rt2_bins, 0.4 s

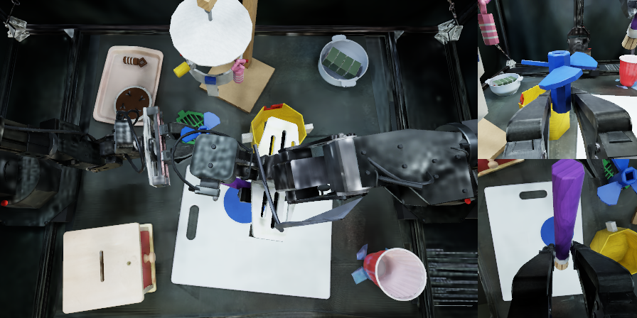R -47 -13 268, 7 40 -91, 99 -16 1, 15. L 54 56 187, 13 -99 10, -99 -13 -1, 17. Camera -117 2 721, 24 -2 -97, -1 -100 1

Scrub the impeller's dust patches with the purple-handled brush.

0 111 116 98 89 135 126 255 128 128 128 128 128 128 255
